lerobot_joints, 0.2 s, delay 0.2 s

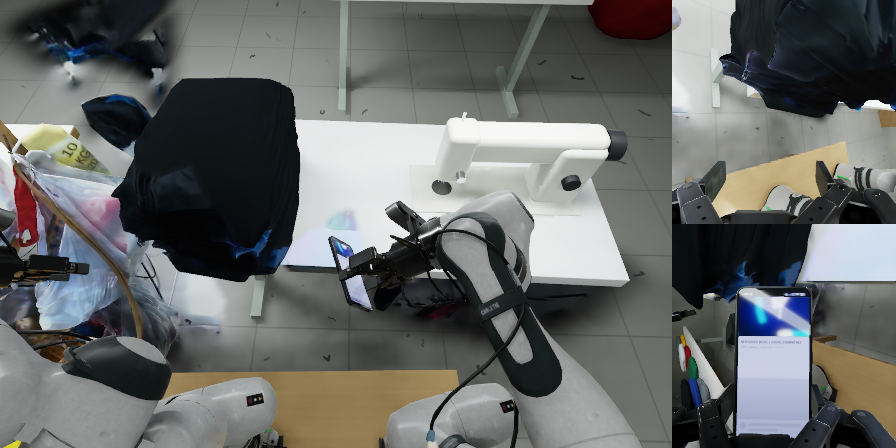R joints 16 -55 -14 -153 40 97 -6, 248 -38 947, -11 77 -63, 7 -63 -78, 77. L joints 16 -17 48 -112 -21 76 59, 250 524 952, 28 -61 -74, -11 -79 60, 89. Camera -107 -7 1707, 55 1 -84, 2 -100 1
{"right_j1.pos": 15.9, "right_j2.pos": -54.8, "right_j3.pos": -13.6, "right_j4.pos": -153.4, "right_j5.pos": 40.0, "right_j6.pos": 97.0, "right_j7.pos": -5.8, "right_grip.pos": 86, "left_j1.pos": 15.9, "left_j2.pos": -17.5, "left_j3.pos": 47.9, "left_j4.pos": -112.4, "left_j5.pos": -21.0, "left_j6.pos": 75.6, "left_j7.pos": 59.1, "left_grip.pos": 100}

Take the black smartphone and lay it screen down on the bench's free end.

{"right_j1.pos": 22.1, "right_j2.pos": -62.4, "right_j3.pos": -9.0, "right_j4.pos": -159.1, "right_j5.pos": 55.2, "right_j6.pos": 99.3, "right_j7.pos": -3.2, "right_grip.pos": 67, "left_j1.pos": 14.5, "left_j2.pos": -8.2, "left_j3.pos": 55.1, "left_j4.pos": -106.0, "left_j5.pos": -26.2, "left_j6.pos": 57.6, "left_j7.pos": 62.2, "left_grip.pos": 100}
